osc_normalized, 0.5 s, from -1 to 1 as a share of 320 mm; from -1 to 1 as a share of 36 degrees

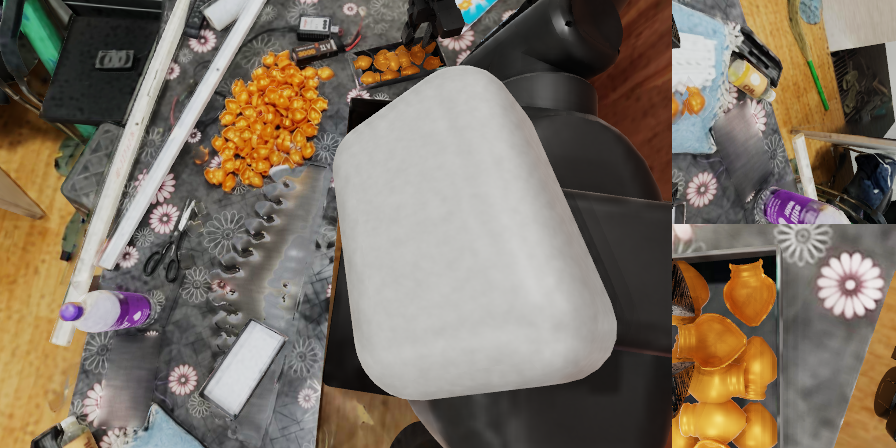R 47 -662 45, 0 0 -100, 93 37 0, 33. L 377 441 252, 75 -33 -57, -39 -92 1, 92. Camera 161 42 900, 3 -23 -97, -99 -14 0

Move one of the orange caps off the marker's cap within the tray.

[0.001, 0.000, -0.006, 0.001, 0.002, -0.013, 0.62, 0.000, 0.000, 0.000, 0.000, 0.000, 0.000, -1.00]
